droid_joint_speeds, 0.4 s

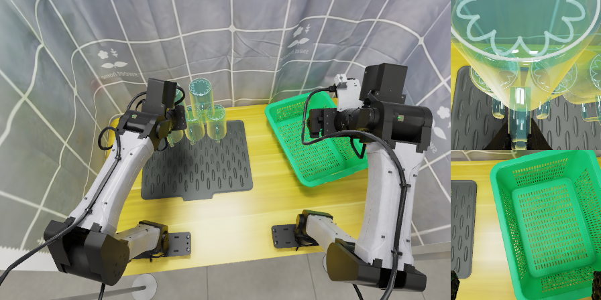R joints -13 63 87 -81 -9 -12, 234 -256 320, 56 3 -83, 2 -100 -2, 94. L joints -17 73 68 -45 -11 -16, 339 158 235, 65 -1 -76, 3 -100 3, 10. Camera -93 28 839, 45 -3 -89, -7 -100 0

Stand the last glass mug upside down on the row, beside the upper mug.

[0.01, 0.01, 0.01, -0.01, 0.02, 0.00, 0.00, 0.00, 0.00, 0.00, 0.00, -0.01, -0.01, 1.00]
